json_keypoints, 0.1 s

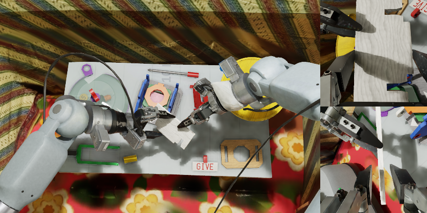R 381 -50 191, -28 64 -71, 57 -48 -66, 26. L 379 -6 165, 12 -85 -52, -55 38 -74, 74. Camera 117 -5 1316, 27 2 -96, 7 -100 0
{"right": {"points": [414.6, -127.0, 276.7, 367.6, -38.6, 206.7, 394.1, -60.8, 176.1]}, "left": {"points": [365.3, 95.6, 226.8, 353.4, 11.5, 129.9, 404.9, -23.9, 199.7]}}

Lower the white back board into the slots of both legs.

{"right": {"points": [415.4, -126.0, 277.1, 369.8, -38.3, 205.9, 394.2, -58.5, 177.9]}, "left": {"points": [365.3, 95.5, 226.9, 357.8, 8.6, 135.9, 400.4, -21.0, 193.7]}}
